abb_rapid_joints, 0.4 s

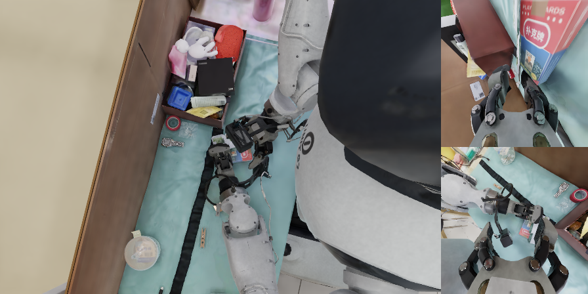R joints -13 -43 -47 -127 -5 36 -15, 217 -28 158, 40 65 -65, 70 -67 -24, 92. L joints 68 -64 -11 -75 161 11 -6, 281 -38 36, 46 -77 -44, -14 43 -89, 22. Camera 233 123 1148, 4 -15 -99, -97 -24 0
T_ROB_R: MoveAbsJ [-12.9,-42.9,-47.2,-127.3,-4.9,36.5,-15.4], vmax, fine, tool0;
T_ROB_R: g_MoveTo 91.9;
T_ROB_L: MoveAbsJ [68.4,-64.1,-11.5,-74.9,160.9,11.3,-6.4], vmax, fine, tool0;
T_ROB_L: g_MoveTo 22.2;

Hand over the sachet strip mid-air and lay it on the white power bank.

T_ROB_R: g_MoveTo 92.3;
T_ROB_L: MoveAbsJ [66.2,-64.2,-7.9,-73.2,158.5,13.4,-7.6], vmax, fine, tool0;
T_ROB_L: g_MoveTo 10.6;
